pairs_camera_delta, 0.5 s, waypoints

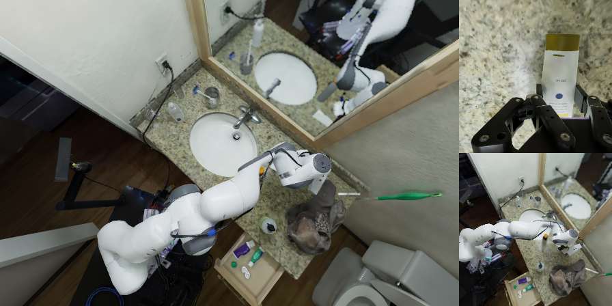R 325 116 961, 1 23 97, -59 79 -18, 47. Camera 1001, 0 -23 -97

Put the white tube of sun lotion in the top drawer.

position x=-13 y=+9 z=-122 rotation rx=-0.3 ry=-0.2 rz=+0.0 grip=-40
